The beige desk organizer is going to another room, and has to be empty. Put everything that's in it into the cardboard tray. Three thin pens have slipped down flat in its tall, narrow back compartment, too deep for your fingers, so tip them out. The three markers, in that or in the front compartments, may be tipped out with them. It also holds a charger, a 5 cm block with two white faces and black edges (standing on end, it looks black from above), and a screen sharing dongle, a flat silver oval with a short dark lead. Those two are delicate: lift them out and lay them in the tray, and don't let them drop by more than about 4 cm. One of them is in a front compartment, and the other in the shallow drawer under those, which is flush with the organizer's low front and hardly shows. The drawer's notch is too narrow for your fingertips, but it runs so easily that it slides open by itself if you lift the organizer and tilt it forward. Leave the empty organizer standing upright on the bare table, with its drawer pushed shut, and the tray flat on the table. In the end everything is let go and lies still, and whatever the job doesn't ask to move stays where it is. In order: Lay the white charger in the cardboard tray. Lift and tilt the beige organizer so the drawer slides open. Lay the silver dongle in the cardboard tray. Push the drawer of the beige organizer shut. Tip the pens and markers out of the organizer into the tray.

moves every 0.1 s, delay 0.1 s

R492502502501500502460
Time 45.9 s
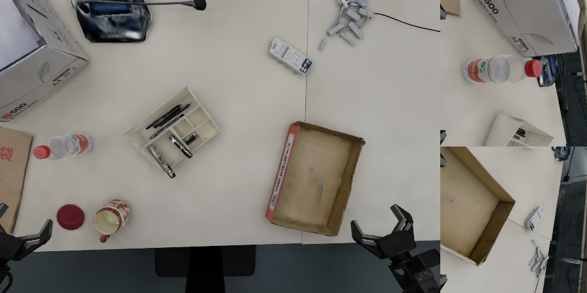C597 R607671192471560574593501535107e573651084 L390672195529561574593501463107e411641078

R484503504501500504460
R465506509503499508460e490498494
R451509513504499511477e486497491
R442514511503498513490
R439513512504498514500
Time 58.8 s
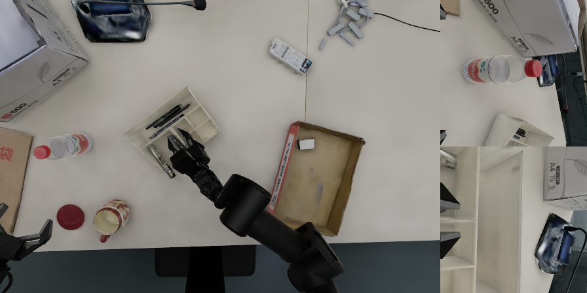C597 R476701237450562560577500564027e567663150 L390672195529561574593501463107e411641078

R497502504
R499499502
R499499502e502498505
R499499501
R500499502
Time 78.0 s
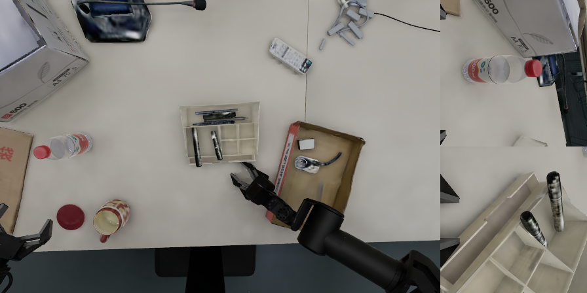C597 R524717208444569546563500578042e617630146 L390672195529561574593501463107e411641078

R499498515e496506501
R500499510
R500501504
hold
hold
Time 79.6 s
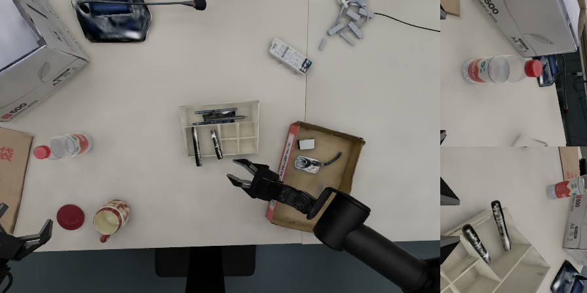C597 R517692215425562523534507594037e618623152 L390672195529561574593501463107e411641078

R487488562505479500500
R488489559505480500500
R491492544504486500500
R494496528502492499500
R498499512501496499500
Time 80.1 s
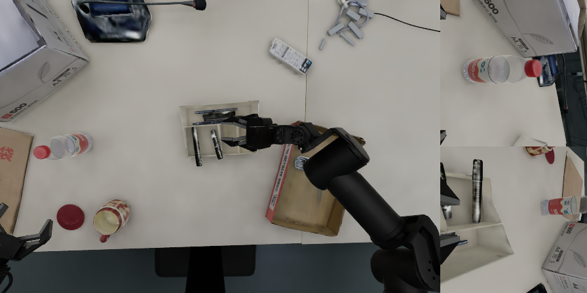C597 R511688241421561500500500600037e602630172 L390672195529561574593501463107e411641078

R499499505
hold
hold
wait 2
R496504500499498500493
R492509501497496500493
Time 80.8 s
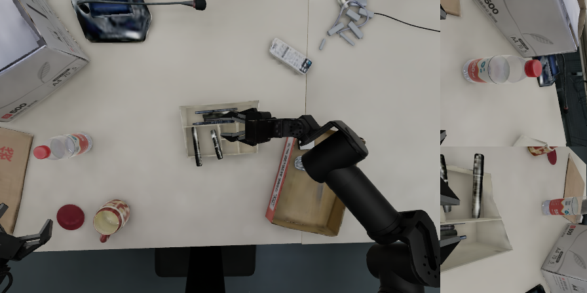C597 R510688243421561498497500600035e599631175 L390672195529561574593501463107e411641078

R481518501496496500500
R473525501497496499500
R472525498498497500500
R475521498
R484515497
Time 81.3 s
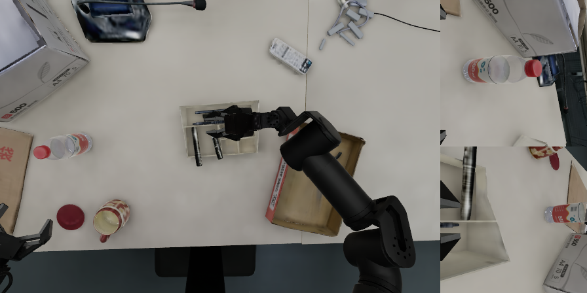C597 R499697243422561491491504600030e588635180 L390672195529561574593501463107e411641078

R490510496
R496505499
R498503499
R500502499
R500502498
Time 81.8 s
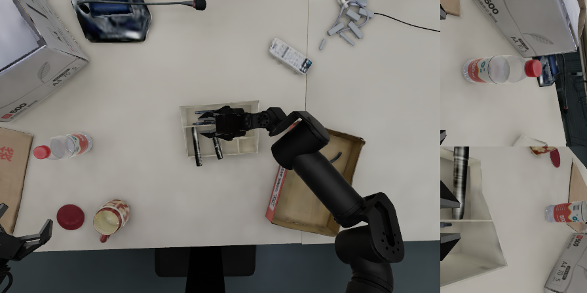C597 R495700243422561490491504600030e584637181 L390672195529561574593501463107e411641078

R500502498
R500502498
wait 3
R501500500500501499470
R501500500500501499470
R500500500500500500483
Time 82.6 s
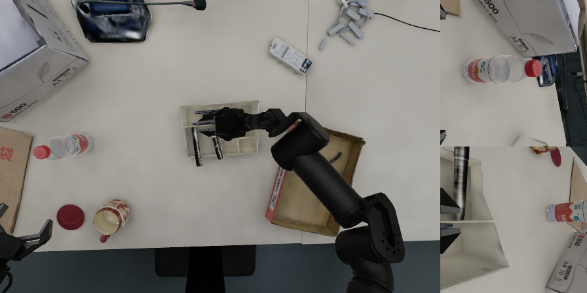C597 R495701242422562491492504600010e585637180 L390672195529561574593501463107e411641078

hold
hold
hold
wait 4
R500493500
R500485500
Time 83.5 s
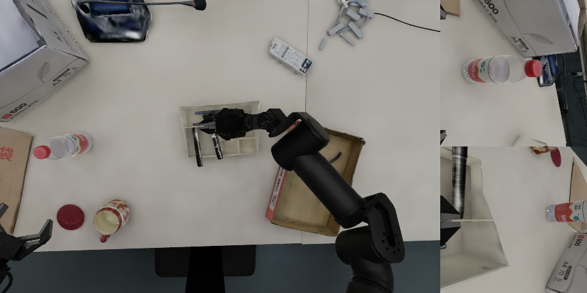C597 R496701242422562491492505600003e585636180 L390672195529561574593501463107e411641078

R501466501
R501449503
R517445501505495500498
R533450496507491498498
R551464494509489497498e533483485
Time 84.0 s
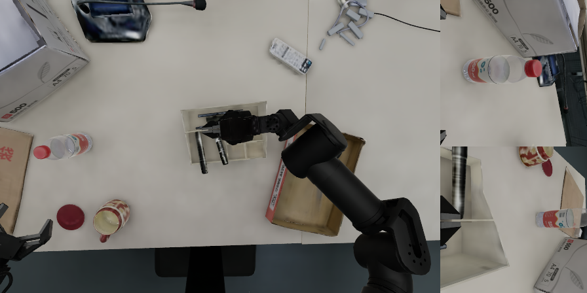C597 R501684240424564488488504599003e594630179 L390672195529561574593501463107e411641078

R558473492510486496498e531487480
R562481490509487496498
R561481489509487496498
R563481490509487495498
R563479491510487495498
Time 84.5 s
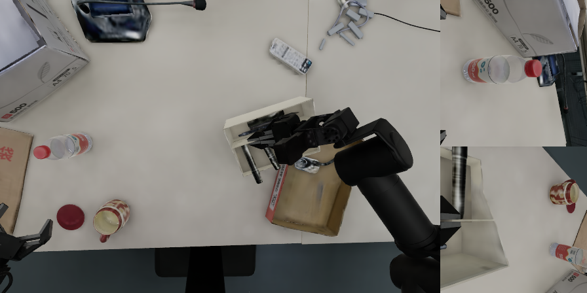C597 R531673234433572480463491592003e609621170 L390672195529561574593501463107e411641078

R563479492511487495498
R563480490511487495498e516490481
R555487484516489494498e521487470
R546496478522490493498
R529504471524492492498
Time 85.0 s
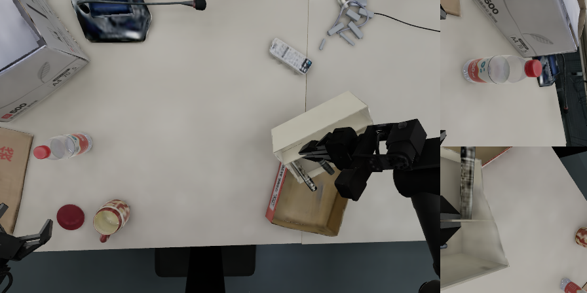C597 R562666227446583485441475577003e620612157 L390672195529561574593501463107e411641078

R515507471525495493498
R506510468524496494498
R503511468523496494498
R501511468521495494498
R499509470521495494498
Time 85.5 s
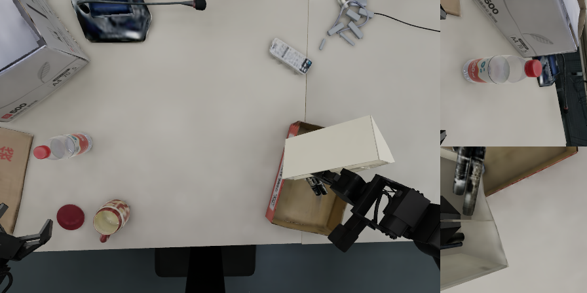C597 R568671214457587523431451554003e629593134 L390672195529561574593501463107e411641078

R498506474520494494498
R496504475518493494498
R495503479517492494498e494472486
R494502480516492494498e494476491
R495502481516491492498
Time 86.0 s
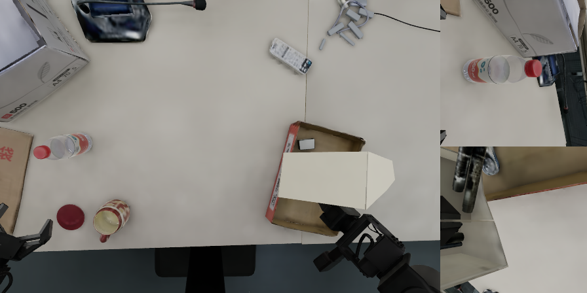C597 R567673204461577550420444524003e628577122 L390672195529561574593501463107e411641078

R495503482517490490498
R499504490515489485498
R503505496511489479498
R506504505511489475498
R505503509510488474498
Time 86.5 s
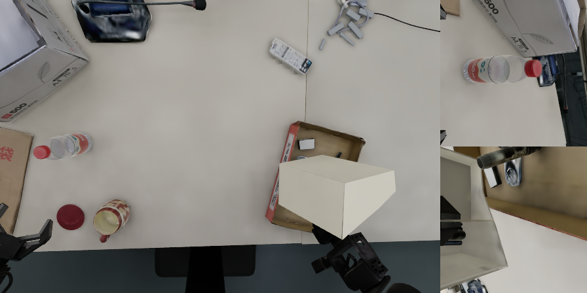C597 R568675200472572564405469493003e627575121 L390672195529561574593501463107e411641078

R505503510509488474498
R506502512510488474498
R506502512510487473498
R506502512510488473498
R506500511511489474498
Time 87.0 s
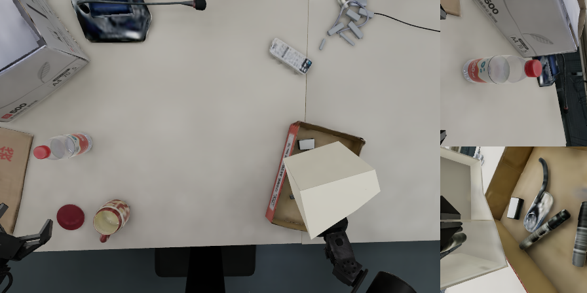C597 R573678205493568573407522470003e629582126 L390672195529561574593501463107e411641078

R506500510512489474498
R507494502517496483498
R508488495522501493498
R509490484521505501498
R510490482520508506498
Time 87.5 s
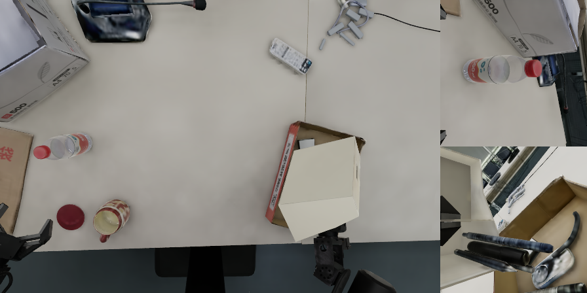C597 R577673207505541591422559479003e630591129 L390672195529561574593501463107e411641078

R509491482518508507498
R509490483518508506498
R507493488513506505498
R504497492508503503498
R502497497504501501498
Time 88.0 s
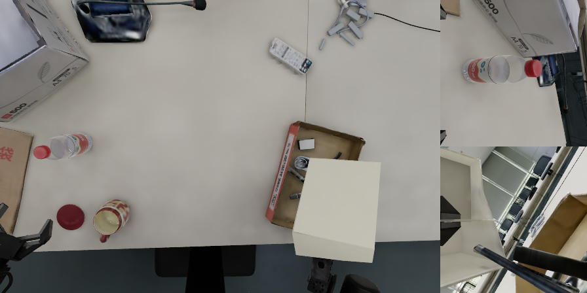C597 R581667200514512598415552506003e630598128 L390672195529561574593501463107e411641078

hold
hold
hold
hold
hold
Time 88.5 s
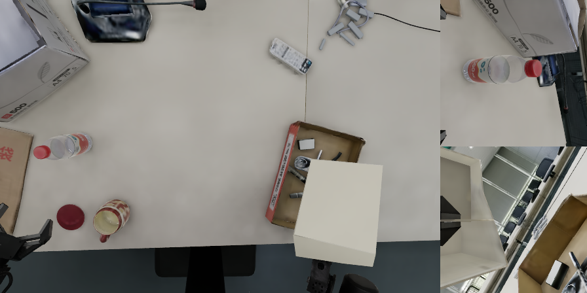C597 R581667200515510598414551507003e630599128 L390672195529561574593501463107e411641078

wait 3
R498502505498503504498
R496503509496505507498
R489504519494509516498
R486507527490514522498
R481505532490515525498
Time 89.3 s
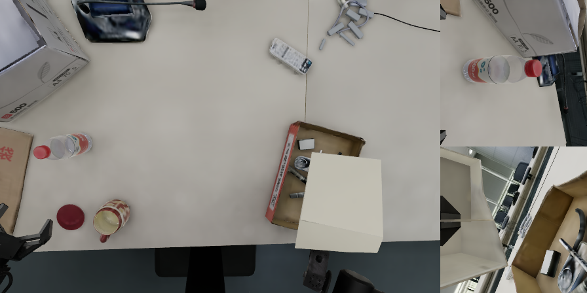C597 R580671204525524594408538514003e629603130 L390672195529561574593501463107e411641078

R481504534490515526498
R481504535490515527498
R481503536491516526498
R480500532490516526498
R479497529489515526498
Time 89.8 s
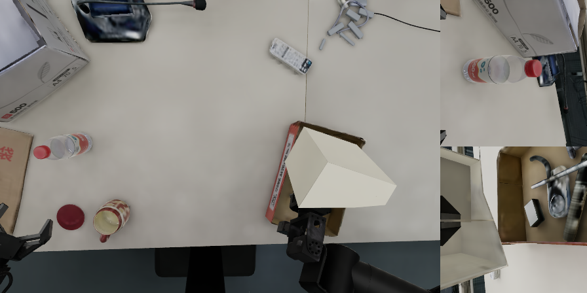C597 R571677218531560574408498540003e625615139 L390672195529561574593501463107e411641078

R475488520488513526498
R471480511488512527498e494508513
R464470499487509527498e496504509
R460466489485507528498
R457471493485507527498
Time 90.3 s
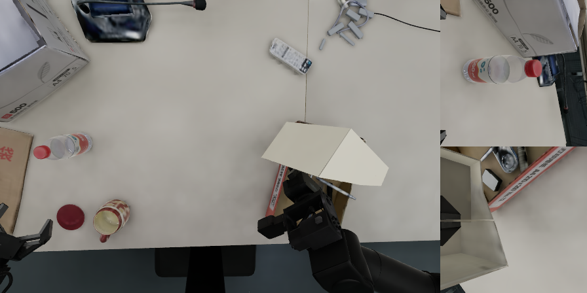C597 R555671220507589546428472564003e621620147 L390672195529561574593501463107e411641078

R456477500485509526498
R452495510483510526498
R451507520482510525498
R449519527480511525498
R449523532480512524498
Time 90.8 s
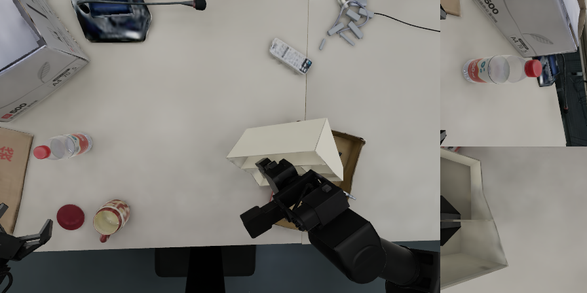C597 R531668222468593516456471585003e611632157 L390672195529561574593501463107e411641078

R449526531480512524498
R448526532479512524498
R449528530478512524498
R449528530479512524498
R464535522485508516498
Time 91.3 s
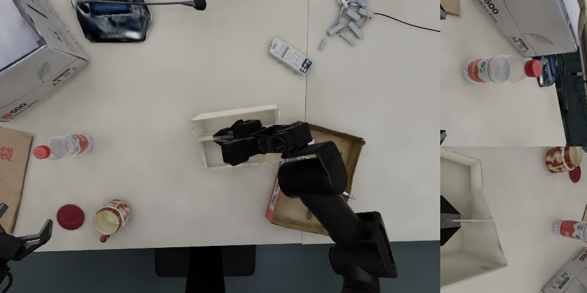C597 R504682238431572494485494599003e587648167 L390672195529561574593501463107e411641078

R478543513491505510498
R490537507496503505498e480507501
R497530501
R499518500
R498510500
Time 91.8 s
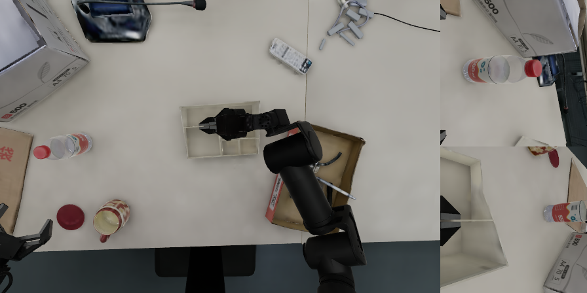C597 R496699243422562491492505600003e573652169 L390672195529561574593501463107e411641078

R497503500
R498501500
R499501499
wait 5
R499500500500500500538
R499500500500500500538
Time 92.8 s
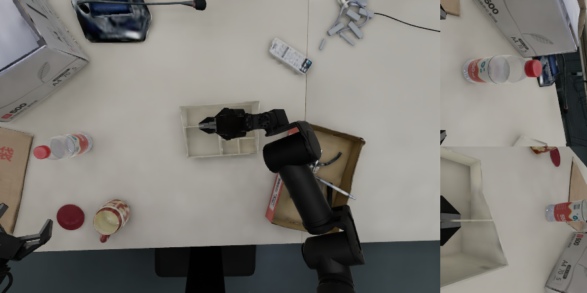C597 R496700243422561491492504600007e573653169 L390672195529561574593501463107e411641078

R503494500500500500528
R507489501500500500509
R517477502
R524467502
R535462501
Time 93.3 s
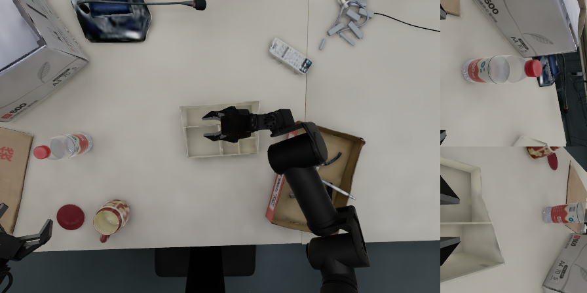C597 R500694242422561490491505600039e577652168 L390672195529561574593501463107e411641078

R541463498
R549468496
R552471493
R553475493
R550476493
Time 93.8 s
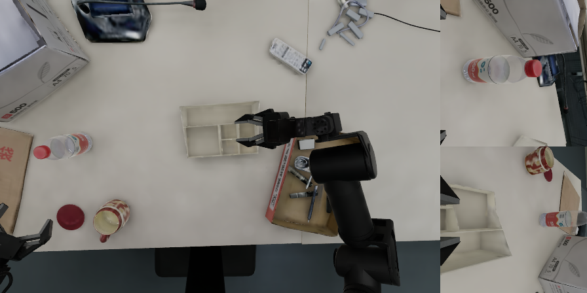C597 R523677240421561490491505600039e592647164 L390672195529561574593501463107e411641078

R536483495
R523489497
R510495497
R504498499e506495500
Re504496501
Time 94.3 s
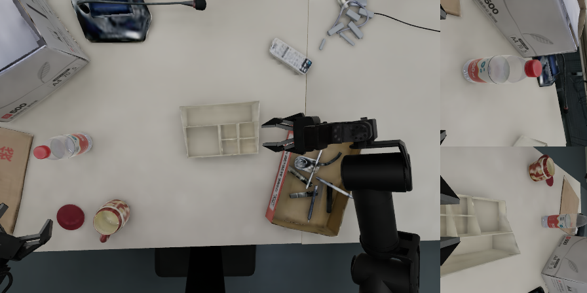C597 R536671238421561491492504600039e600643160 L390672195529561574593501463107e411641078

hold
R500498501
R500498501
R500498501
hold
hold
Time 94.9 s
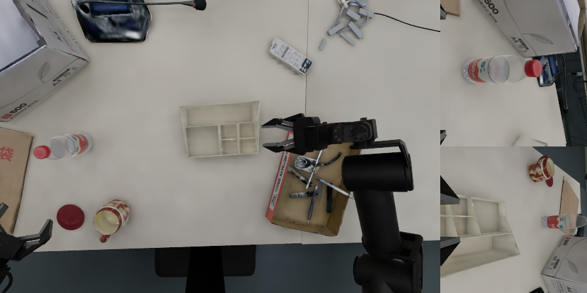C597 R536671238422561491492504600039e601642160 L390672195529561574593501463107e411641078

hold
hold
hold
hold
hold
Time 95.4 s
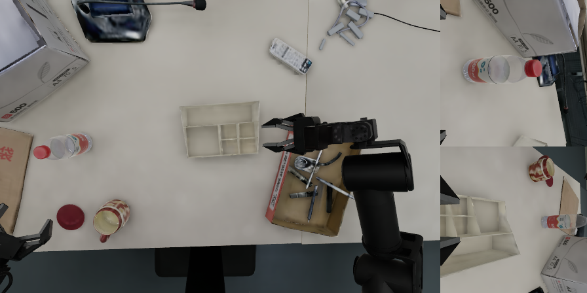C597 R536671238422561491492504600039e601642160 L390672195529561574593501463107e411641078

hold
hold
hold
hold
hold
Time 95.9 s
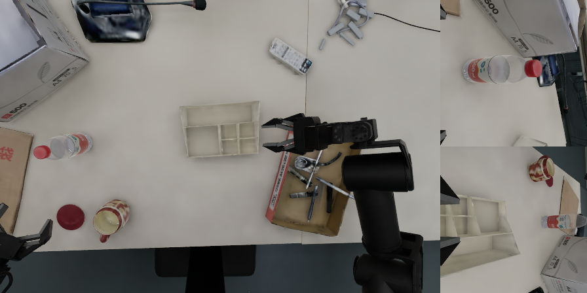C597 R536671238422561491492504600039e601642160 L390672195529561574593501463107e411641078

hold
hold
hold
hold
hold
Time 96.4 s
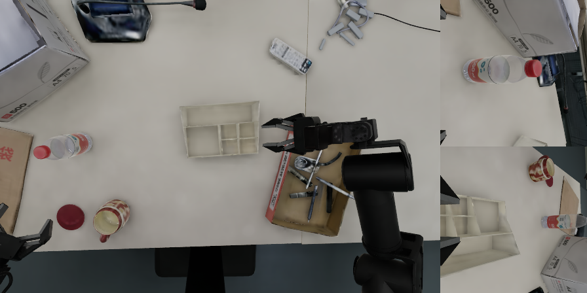C597 R536670238422561491492504600039e601642160 L390672195529561574593501463107e411641078

done
